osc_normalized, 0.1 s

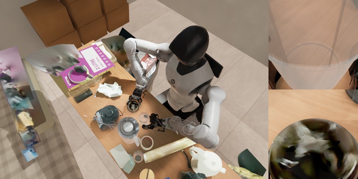R 409 -94 33, 78 59 -22, 60 -80 1, 95. L 404 59 25, 72 -65 -25, -68 -73 -7, 82. Camera 686 359 1230, -27 -42 -86, -84 54 0

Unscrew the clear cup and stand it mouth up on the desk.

[0.002, 0.004, 0.002, 0.003, -0.005, 0.001, 0.09, 0.000, -0.002, 0.004, -0.005, -0.002, 0.003, 0.31]
